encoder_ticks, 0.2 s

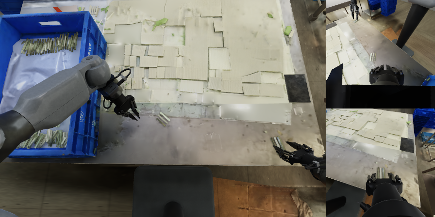R joints -20 -11 -51 109 81 -20 -3, 385 -454 20, 48 14 -86, 29 -96 0, 60. L joints -37 -60 102 -65 -42 -27 67, 487 155 67, -33 -37 -87, -75 66 0, 13. Camera 300 2 848, 28 5 -96, 2 -100 -5
1820,1924,1468,3290,2969,1823,2012,60,1627,1367,3203,1309,1575,1740,2814,13

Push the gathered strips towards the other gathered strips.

1817,1928,1465,3291,2970,1828,2018,61,1627,1367,3203,1309,1575,1740,2814,13
